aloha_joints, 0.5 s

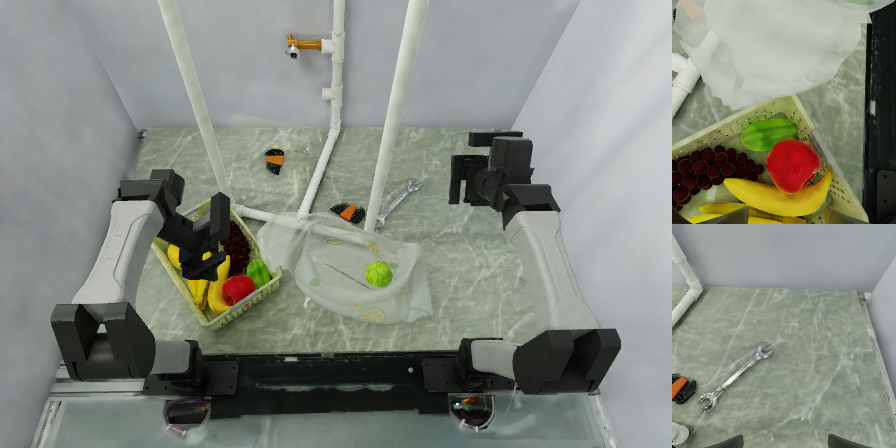R joints 1 72 72 -41 0 -1, 337 -303 233, 75 1 -66, 2 -100 1, 74. L joints 1 77 69 -82 33 82, 205 254 155, 0 -55 -84, -99 -13 9, 66. Camera -177 18 953, 52 -3 -86, -2 -100 3
[0.020, 1.352, 1.198, -1.434, 0.575, 1.433, 0.89, 0.010, 1.253, 1.253, -0.720, 0.002, -0.016, 1.00]

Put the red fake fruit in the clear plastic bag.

[0.019, 1.338, 1.118, -1.386, 0.579, 1.417, 0.89, 0.010, 1.253, 1.253, -0.720, 0.002, -0.016, 1.00]
